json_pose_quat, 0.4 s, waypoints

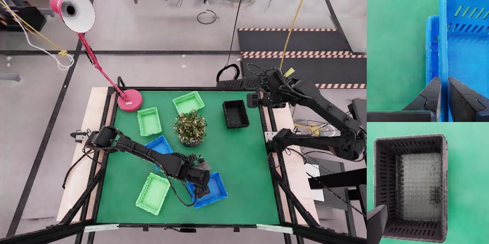R 160 -325 190, 31 23 -92, 10 -97 -21, 78. L -166 -69 97, -2 -53 -85, -92 -32 22, 5. Camera -251 7 922, 40 2 -92, 1 -100 -1
{"right": {"position": [0.160, -0.325, 0.190], "rotation": [0.113, -0.980, -0.034, -0.161], "gripper": 0.078}, "left": {"position": [-0.166, -0.069, 0.097], "rotation": [0.237, 0.800, -0.533, 0.145], "gripper": 0.005}}

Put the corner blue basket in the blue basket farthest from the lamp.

{"right": {"position": [0.161, -0.325, 0.190], "rotation": [0.112, -0.980, -0.034, -0.158], "gripper": 0.079}, "left": {"position": [-0.166, -0.069, 0.085], "rotation": [0.238, 0.800, -0.532, 0.143], "gripper": 0.000}}
